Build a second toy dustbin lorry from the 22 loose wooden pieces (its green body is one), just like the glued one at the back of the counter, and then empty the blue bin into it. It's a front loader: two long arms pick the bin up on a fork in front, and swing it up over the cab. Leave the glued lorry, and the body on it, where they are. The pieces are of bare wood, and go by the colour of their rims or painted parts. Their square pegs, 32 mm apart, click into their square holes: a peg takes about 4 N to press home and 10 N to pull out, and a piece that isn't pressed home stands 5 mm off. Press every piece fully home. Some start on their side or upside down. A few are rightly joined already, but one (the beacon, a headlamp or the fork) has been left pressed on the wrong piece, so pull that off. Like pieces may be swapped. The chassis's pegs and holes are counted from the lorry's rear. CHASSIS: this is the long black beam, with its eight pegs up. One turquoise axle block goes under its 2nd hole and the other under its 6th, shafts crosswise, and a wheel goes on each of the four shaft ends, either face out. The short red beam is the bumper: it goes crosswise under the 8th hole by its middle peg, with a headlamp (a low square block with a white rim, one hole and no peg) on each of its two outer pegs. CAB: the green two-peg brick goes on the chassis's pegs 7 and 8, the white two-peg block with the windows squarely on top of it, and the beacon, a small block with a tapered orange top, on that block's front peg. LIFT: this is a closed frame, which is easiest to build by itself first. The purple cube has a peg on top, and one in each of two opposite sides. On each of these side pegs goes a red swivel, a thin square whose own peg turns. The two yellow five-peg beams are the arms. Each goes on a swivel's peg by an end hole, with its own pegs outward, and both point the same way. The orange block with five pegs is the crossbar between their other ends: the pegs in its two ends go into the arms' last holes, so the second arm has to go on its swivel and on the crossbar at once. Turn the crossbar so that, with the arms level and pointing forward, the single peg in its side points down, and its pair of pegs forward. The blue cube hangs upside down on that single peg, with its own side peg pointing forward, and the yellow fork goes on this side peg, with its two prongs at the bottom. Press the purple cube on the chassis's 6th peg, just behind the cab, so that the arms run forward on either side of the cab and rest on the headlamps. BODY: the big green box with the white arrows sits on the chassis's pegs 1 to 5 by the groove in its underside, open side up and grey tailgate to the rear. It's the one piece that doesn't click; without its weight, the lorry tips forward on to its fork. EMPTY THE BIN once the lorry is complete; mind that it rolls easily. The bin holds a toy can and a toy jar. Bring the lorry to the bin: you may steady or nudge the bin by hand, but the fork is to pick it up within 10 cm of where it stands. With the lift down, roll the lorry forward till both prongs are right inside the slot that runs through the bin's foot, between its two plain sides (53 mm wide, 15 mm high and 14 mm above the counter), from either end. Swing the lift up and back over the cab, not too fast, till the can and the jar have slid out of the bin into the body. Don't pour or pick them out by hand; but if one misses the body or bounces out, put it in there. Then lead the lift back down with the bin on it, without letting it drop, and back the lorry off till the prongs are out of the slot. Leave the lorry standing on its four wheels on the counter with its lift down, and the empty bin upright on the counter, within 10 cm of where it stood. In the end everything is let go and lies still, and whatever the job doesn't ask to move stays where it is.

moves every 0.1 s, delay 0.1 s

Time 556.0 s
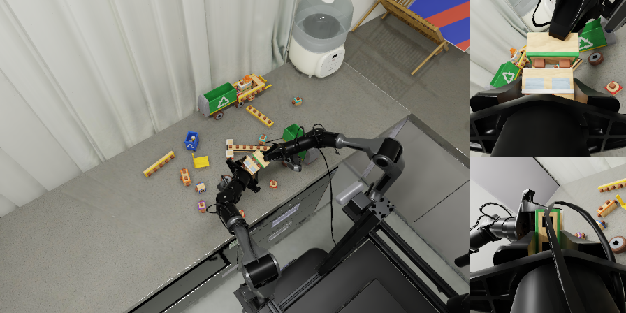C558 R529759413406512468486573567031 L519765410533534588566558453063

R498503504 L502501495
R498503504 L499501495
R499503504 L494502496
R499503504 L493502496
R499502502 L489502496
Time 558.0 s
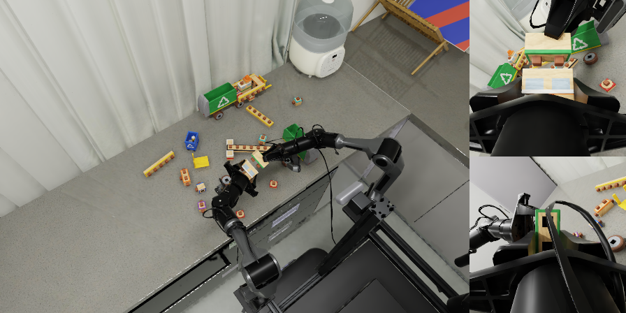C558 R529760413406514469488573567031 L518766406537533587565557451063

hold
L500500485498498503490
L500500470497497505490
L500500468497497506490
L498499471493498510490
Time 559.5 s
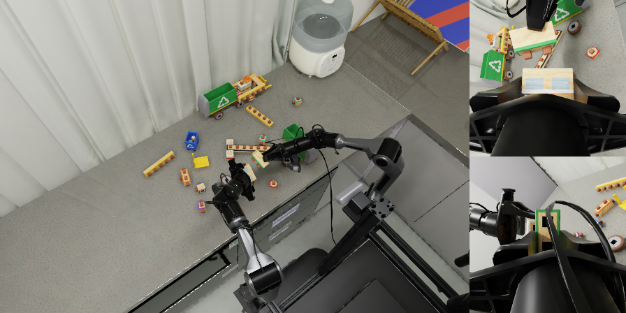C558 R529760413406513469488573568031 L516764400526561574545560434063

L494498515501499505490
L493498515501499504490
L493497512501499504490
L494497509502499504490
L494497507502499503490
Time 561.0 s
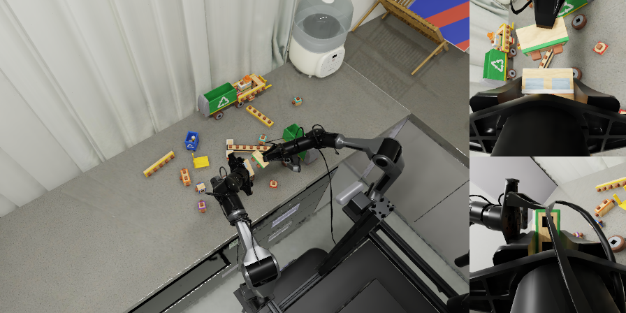C558 R529760413406513469488573568031 L514764404523563574542562434063

hold
L502498503501501499490
L504497505
L505496506
L506495505501501498490
L506495505
L506496505
L507496504
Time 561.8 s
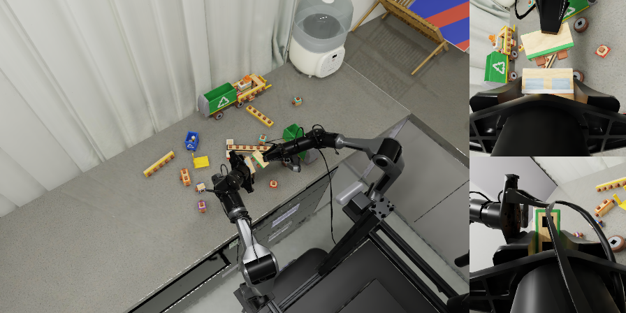C558 R529760413406513469488573568031 L516762407525562574542562434063

L504497502
L502498501
hold
hold
hold
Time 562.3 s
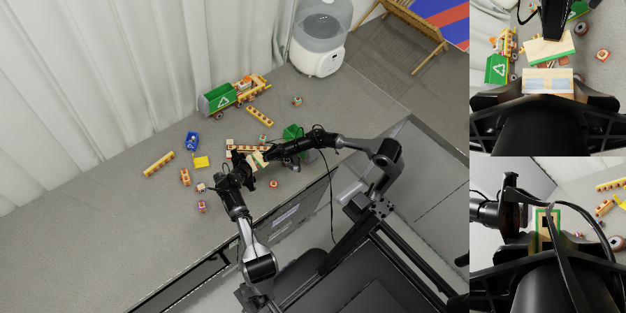C558 R529760413406513469488573568031 L517762408525562574543562434063

L501501500
L502504500
L502506500
L503508500
L504508500
L504508499
L505509499
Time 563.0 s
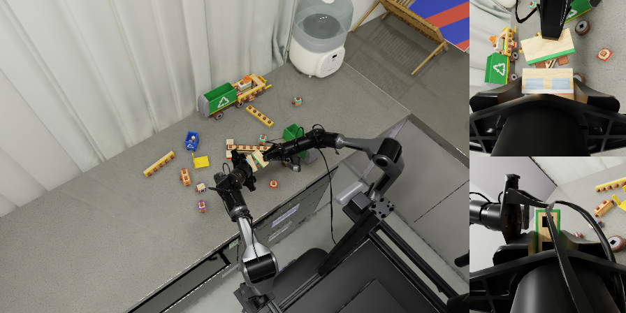C558 R529760413406513469488573567031 L517763408524562575543562435063

L505509499
R499499498 L505508498
R499498498 L505507498
R500497499 L506507498502502495490
R500498499 L507508498505503491490
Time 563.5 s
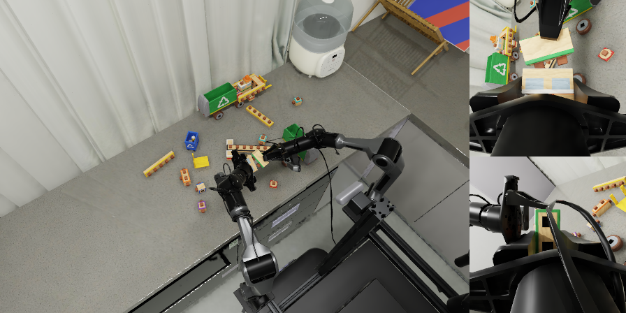C558 R529761414406514470490573568031 L517764409525559577544564437063

R499498499 L507508498507504488490
R499498498 L508507499507504487490
R500498498 L508507499507504487490
R500498498 L509507499507504486490
R499498498 L510506499508504485490
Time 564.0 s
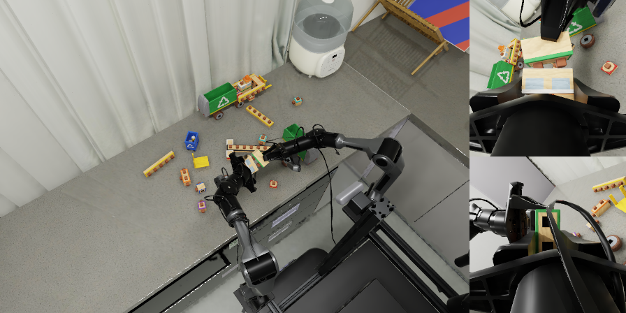C558 R529761414406514470490573568031 L518765410534545583552564444063

R499498498 L511506499508505484490
R500498498 L511505499505505488490
R500499497 L511505499502504492490
R500499497 L510502497499504494490
R500499496 L509500497499504494490
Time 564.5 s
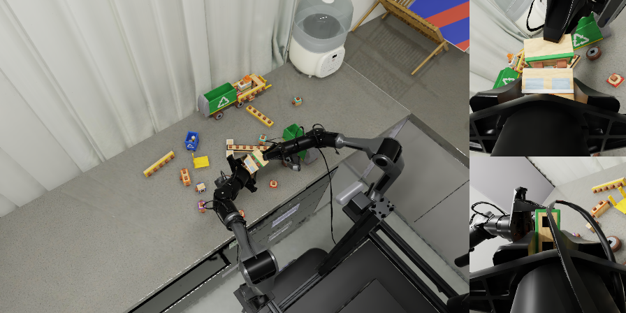C558 R529761415405514471490573568031 L518765411537536585556564448063

R500499496 L509498496496505492490
R500499497 L508495496494506491490
R500499497 L509496495493507491490
R501501497 L509498495494507492490
R501501497 L510500495499504496490
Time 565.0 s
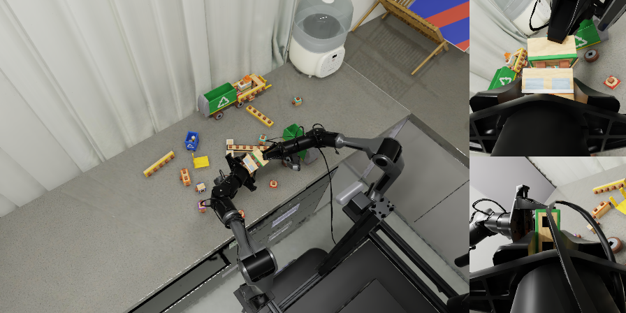C558 R529759413406512469487573567031 L517764411539539583559559445063

R500503502 L512499495505503499490
R500504506501503498490 L513498495508502501490
R500505508501503498490 L514496495509502501490
R500504510501504498490 L513494495508502500490
R499503510500504498490 L511493495506502499490
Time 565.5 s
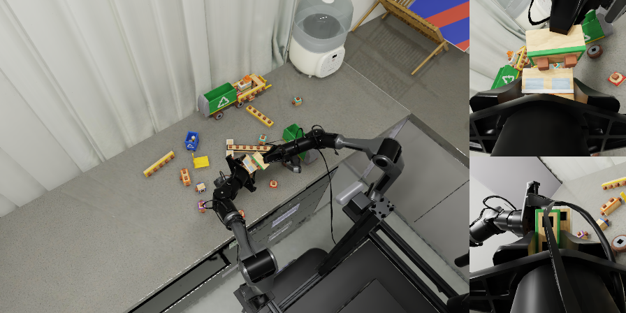C558 R529759411407512466485573567031 L517766411535536587557565450063

R499503509500504499490 L512493494501505496490
R500503508 L513493493496507492490
R500503507 L515492493497504488490
R500503506 L517493493499500485490
R499503505 L517493493501501489490
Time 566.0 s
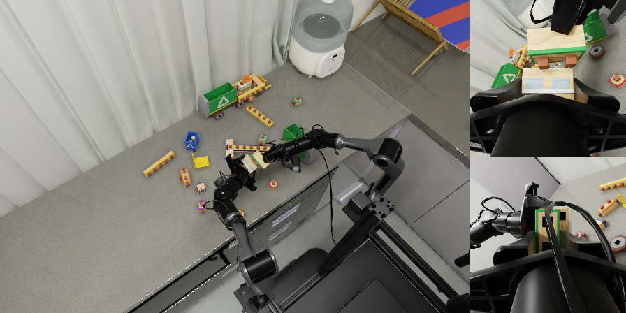C558 R529759412406513468487573567031 L517767412533536587563560451063

R499503504 L516492493502502491490
R500503503 L515490493502504494490
R500503500 L515490493502505495490
R500501496 L514492493502505495490
R500500495 L514493493502505495490
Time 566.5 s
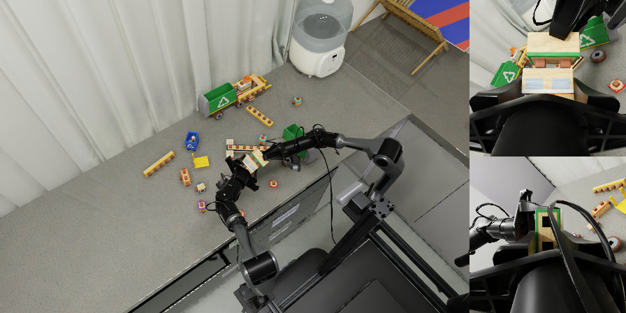C558 R529760414405513471489573568031 L518766412532534588566559453063

R500500495 L513494494501505496490
R500500495 L512494495501505497490
R500501496 L512495496501505497490
R500501498 L511496497501505498490
L510496497501504498490
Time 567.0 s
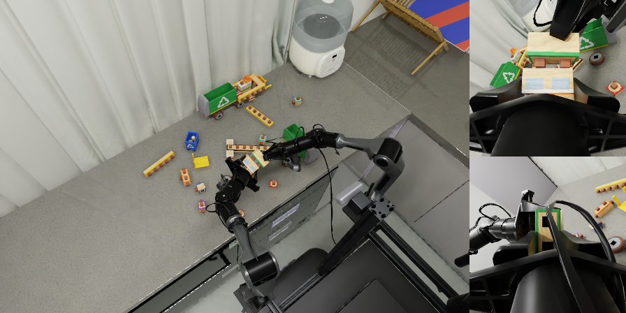C558 R529759414406512469488573567031 L518765411534533588566558452063

R499502500 L509497498501503498490
R499502500 L508497499500503499490
R499502500 L508498499
R499502500 L507497499
R499502500 L507498499
R499502500 L507498499
R499502500 L507497499
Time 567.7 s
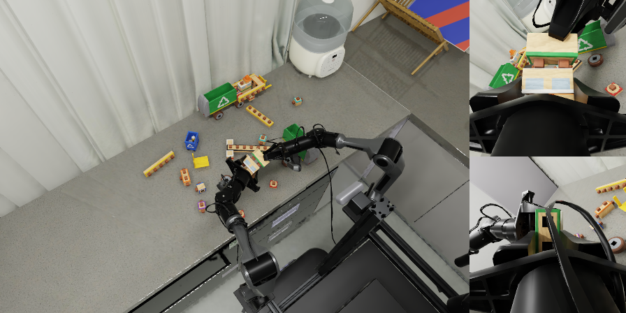C558 R529759414406512469488573567031 L519765410535533588566557452063

R499503500 L506498499
R498503498 L504498500
R498503498 L503498500
R498503498 L503498500
R498503498 L503498500
R498503498 L503498500
R498503498 L503498500
R498502498 L503498500
R498503498 L503498500
R498503498 L503498500
R498503498 L503498500
R498503498 L500499498
R498503498 L497501496
R498503498 L498501497
R499503499 L496502496
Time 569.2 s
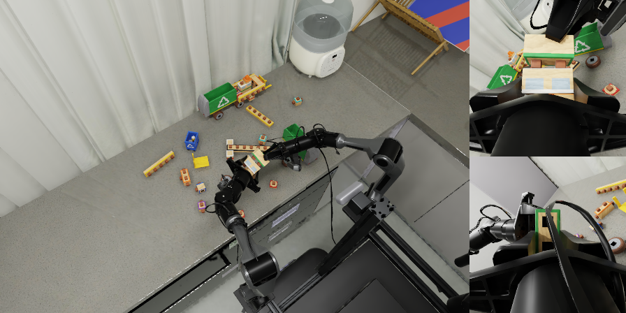C558 R529759414406512469487573567031 L520765410537533587566557451063

R499503500 L494503495
R499503501 L493504496
R499503502 L491505495
R500502503 L489506495
R500502503 L487507496
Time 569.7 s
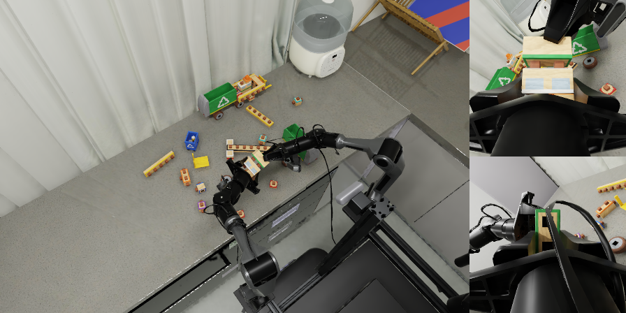C558 R529759413406513469488573568031 L520765408540532586565557449063

R500500502 L487508498500497501490
L488507499500496501490
R500500502 L488507500499496500490
R500500503 L488507500499496500490
R500500503 L487507500499496500490
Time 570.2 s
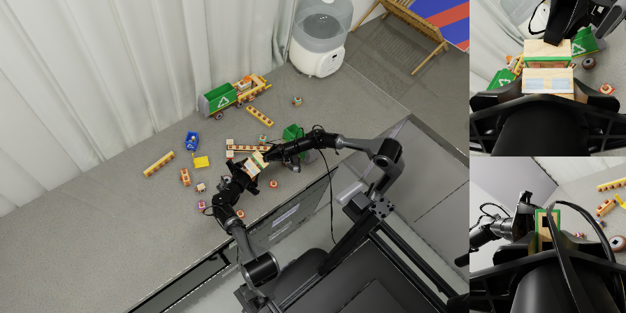C558 R529760412406513468488573567031 L520765407541531586564557449063

R501499503 L488507500499496501490
R501498502 L490505501499496501490
R502496499 L490505503499496501490
R502494496 L490505503499496501490
R502494496 L491505503499497501490
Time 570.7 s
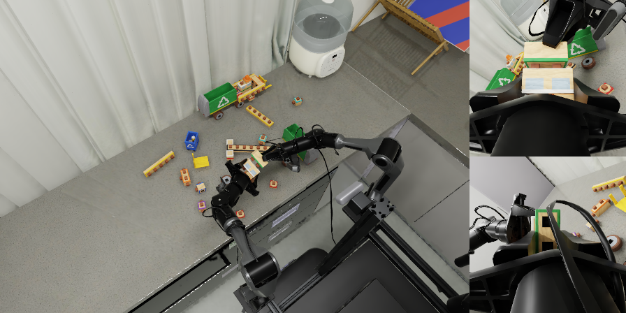C558 R528761414406514470490573568031 L518765407540531586565557450063

R502495496 L494504503499497501490
R502495496 L496504502
R501495497 L498503501
R501496498 L500502501
R501497498
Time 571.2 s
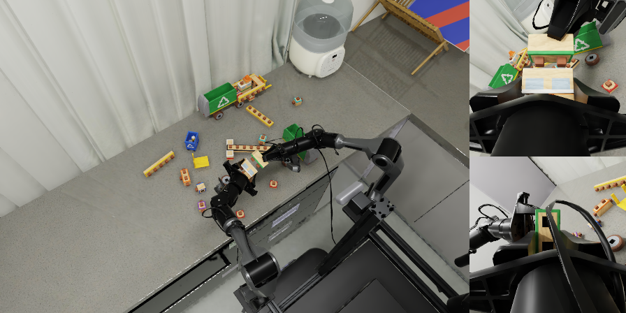C558 R529761413406514469489573567031 L517766407537532587566557451063

R501497499
R500498499
L501500485498499503490
L502500470497498505490
L501500469497498505490
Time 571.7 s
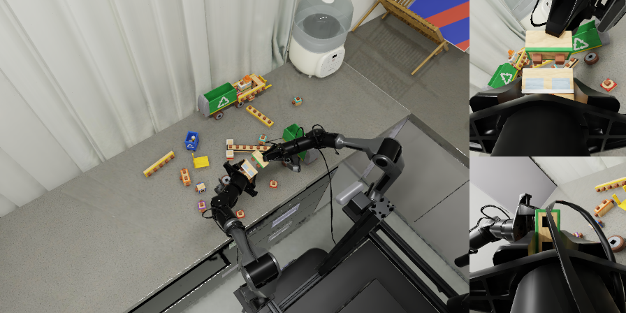C558 R529760413406513469488573567031 L517766402535534587565558451063

L498498469494498510490
L496497470490499515490
L494496483487501518490
L491494500486503519490
L490495513489503516490
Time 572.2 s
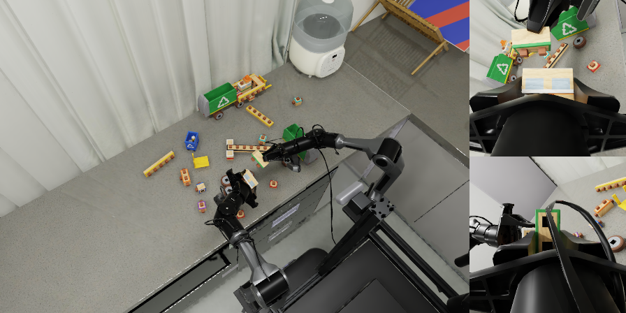C558 R529760413406513469488573567031 L517764394530550581553562443063

L490500519493502511490
L490502519496500507490
L490501518498499506490
L491498515499499505490
L491497513500499505490
